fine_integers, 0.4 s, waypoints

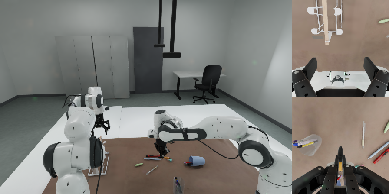R 409 6 215, -2 -7 -100, 85 53 -6, 10. L 513 436 337, -15 -3 -99, 5 -100 3, 88. Camera -411 180 976, 93 -7 -36, -7 -100 0
40936,639,21509,15136,27308,-1168,1001,51327,43582,33688,31005,763,-2365,8794

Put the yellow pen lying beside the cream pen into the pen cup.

33271,-8001,28091,16108,31863,3888,26,51325,43579,33691,31005,762,-2365,8801
